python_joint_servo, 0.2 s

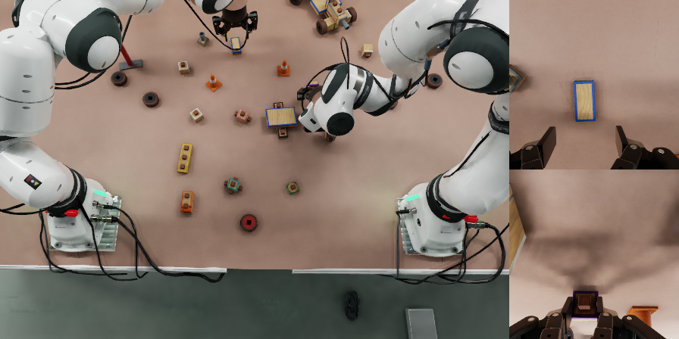R joints 38 21 10 -141 -119 142 -25, 394 -186 22, 70 7 -71, -10 100 0, 31. L joints -38 41 -4 -88 5 131 -52, 549 73 79, 1 -1 -100, 14 -99 2, 68. Camera -264 -1 1123, 31 1 -95, 1 -100 0
right.servo_j([0.671, 0.373, 0.176, -2.457, -2.083, 2.473, -0.433])
right.gripper.move(0.031)
left.servo_j([-0.659, 0.716, -0.063, -1.531, 0.092, 2.282, -0.906])
left.gripper.move(0.068)

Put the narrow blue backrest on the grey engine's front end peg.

right.gripper.move(0.000)
left.servo_j([-0.659, 0.703, -0.063, -1.555, 0.092, 2.280, -0.907])
